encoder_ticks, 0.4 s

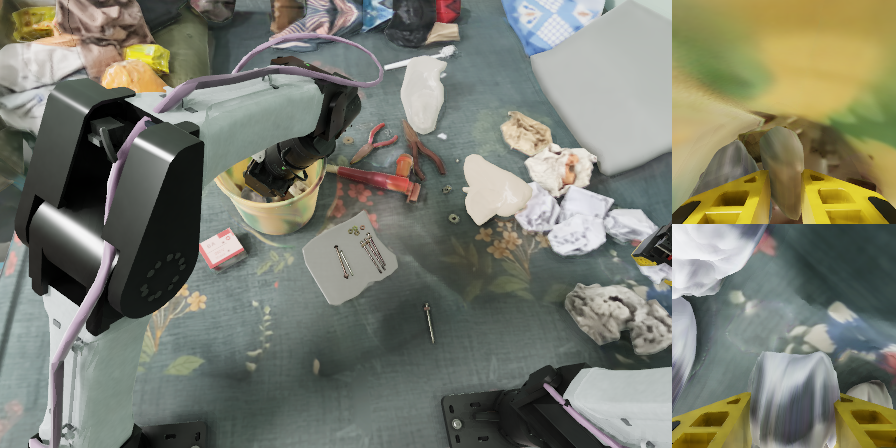R joints -54 92 61 -49 4 -2, 178 -517 81, 6 -18 -98, -79 -62 6, 35. L joints -36 130 104 -69 -33 -100, 391 89 60, 26 49 -83, 89 -46 0, 15. Camera 48 18 552, 45 -9 -89, -9 -99 6
1439,3090,2741,1496,2088,2021,35,1643,3526,3226,1267,1672,913,15

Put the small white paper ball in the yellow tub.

1439,3090,2741,1496,2088,2021,31,1638,3533,3228,1253,1646,906,13
